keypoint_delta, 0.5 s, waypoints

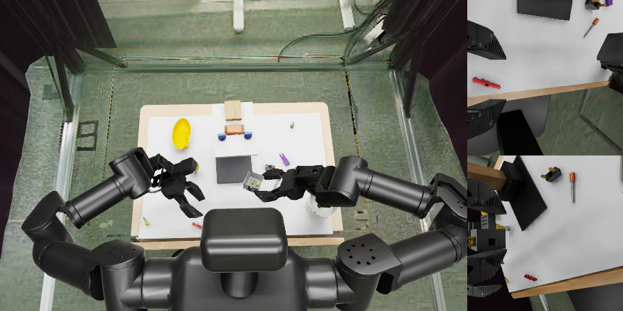R 101 1155 305, -62 76 18, -41 -12 -90, 59. L -108 1226 245, 54 76 -35, -4 -39 -92, 65. Camera 1334, 1 94 34, 100 -1 0

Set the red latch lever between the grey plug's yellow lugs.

R500500500494499488505502512 L491510439404576548462514559
